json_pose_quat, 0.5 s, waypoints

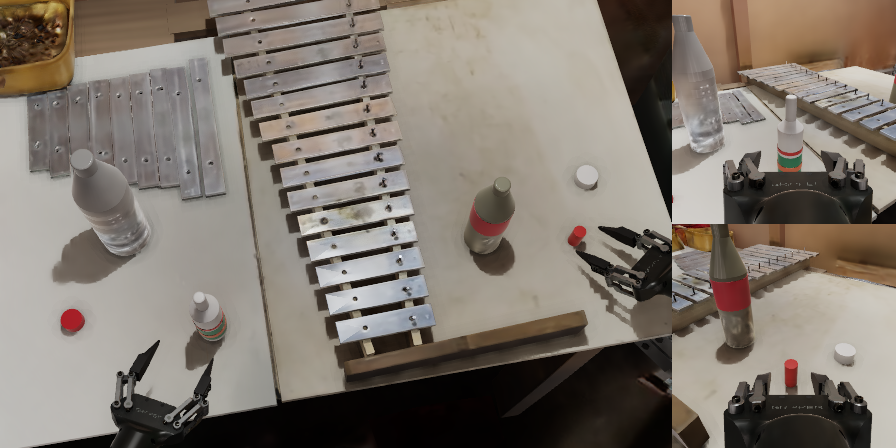R 507 -375 51, 69 50 -53, 59 -81 0, 49. L 426 202 101, 82 -43 -37, -46 -89 0, 73. Camera 154 48 1153, 37 -6 -93, -16 -99 0
{"right": {"position": [0.507, -0.375, 0.051], "rotation": [0.149, -0.831, -0.272, -0.462], "gripper": 0.049}, "left": {"position": [0.426, 0.202, 0.101], "rotation": [0.134, 0.805, -0.197, 0.544], "gripper": 0.073}}

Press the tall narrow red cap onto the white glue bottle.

{"right": {"position": [0.524, -0.364, 0.038], "rotation": [0.149, -0.831, -0.269, -0.464], "gripper": 0.048}, "left": {"rotation": [0.133, 0.805, -0.196, 0.544], "gripper": 0.072}}
